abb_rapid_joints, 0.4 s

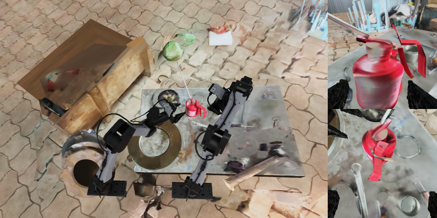R joints -30 126 131 -92 -36 -86, 419 -351 207, 32 50 -80, 83 -55 -1, 93. L joints -36 133 71 56 24 2, 438 -177 100, 49 -86 -10, -87 -50 2, 64. Camera -125 -195 1158, 47 10 -88, 4 -99 -9
T_ROB_R: MoveAbsJ [-29.9,126.0,130.6,-92.4,-36.3,-85.5], vmax, fine, tool0;
T_ROB_R: g_MoveTo 93.0;
T_ROB_L: MoveAbsJ [-36.2,133.3,70.6,56.5,23.7,2.3], vmax, fine, tool0;
T_ROB_L: g_MoveTo 64.2;

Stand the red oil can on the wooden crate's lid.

T_ROB_R: g_MoveTo 93.7;
T_ROB_L: MoveAbsJ [-36.2,133.3,70.7,57.3,23.5,2.2], vmax, fine, tool0;
T_ROB_L: g_MoveTo 64.4;
